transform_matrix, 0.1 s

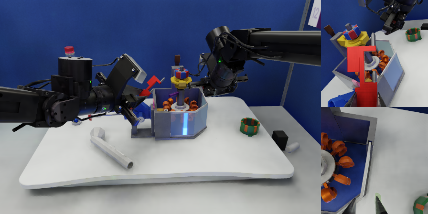R 469 -173 134, 64 5 -77, 12 -99 4, 18. L 357 39 192, 64 -74 -23, -75 -54 -38, 22. Camera -209 29 465, 88 -6 -48, -7 -100 0
right matrix: 0.761 0.124 0.637 0.469 0.119 -0.992 0.050 -0.173 0.638 0.038 -0.769 0.134; gripper: 0.018
left matrix: -0.158 -0.754 0.637 0.357 -0.415 -0.535 -0.736 0.039 0.896 -0.381 -0.229 0.192; gripper: 0.022

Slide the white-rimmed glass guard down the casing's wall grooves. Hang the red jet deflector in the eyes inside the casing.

right matrix: 0.775 0.315 0.548 0.455 0.288 -0.948 0.138 -0.175 0.563 0.051 -0.825 0.140; gripper: 0.019
left matrix: -0.212 -0.704 0.678 0.364 -0.575 -0.471 -0.669 0.032 0.790 -0.531 -0.306 0.189; gripper: 0.000
